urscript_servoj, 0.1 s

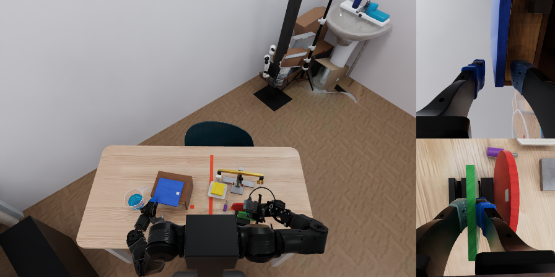R joints 31 74 -71 94 24 32 8, 200 -168 116, 17 55 -82, 97 -22 6, 8. L joints 5 -20 -20 49 59 39 -60, 262 268 122, 95 -32 0, 0 0 -100, 29. Camera -180 -2 1279, 57 1 -82, 1 -100 -1
servoj([0.5416, 1.2937, -1.2340, 1.6323, 0.4136, 0.5571, 0.1314]) # right
rq_move(234) # right
servoj([0.0873, -0.3549, -0.3559, 0.8502, 1.0230, 0.6828, -1.0515]) # left
rq_move(177) # left

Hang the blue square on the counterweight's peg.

servoj([0.5387, 1.2490, -1.2382, 1.6048, 0.4016, 0.5369, 0.1160]) # right
rq_move(255) # right
servoj([0.0784, -0.3568, -0.3517, 0.8471, 1.0232, 0.6782, -1.0539]) # left
rq_move(255) # left
